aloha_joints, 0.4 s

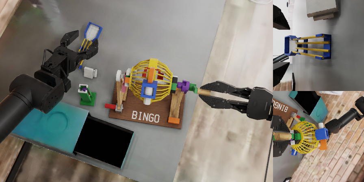R joints 10 -54 -9 -120 -26 -6 57, 421 -156 241, 33 90 -30, 85 -15 50, 17. L joints -69 49 -87 -75 -102 -6 -4, 703 221 65, 82 -41 -41, 45 90 0, 75. Camera 154 42 1013, 33 0 -94, -1 -100 0
[-1.198, 0.852, -1.515, -1.304, -1.789, -0.112, -0.068, 0.70, 0.182, -0.950, -0.154, -2.088, -0.448, -0.097, 1.002, 0.16]

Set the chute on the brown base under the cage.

[-1.200, 0.823, -1.517, -1.265, -1.789, -0.119, -0.060, 0.70, 0.182, -0.950, -0.154, -2.088, -0.448, -0.097, 1.002, 0.10]
